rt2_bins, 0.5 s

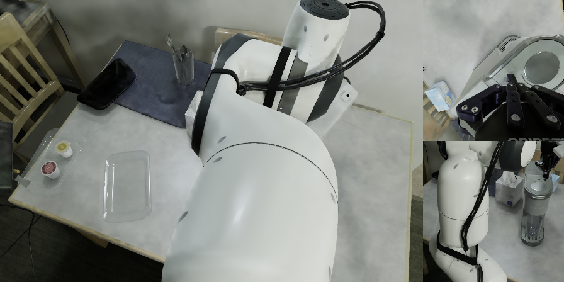R 569 -41 327, 0 0 -100, -90 43 0, 0. Camera 157 -8 946, 49 15 -86, 29 -96 0

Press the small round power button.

0 127 127 118 128 128 128 255
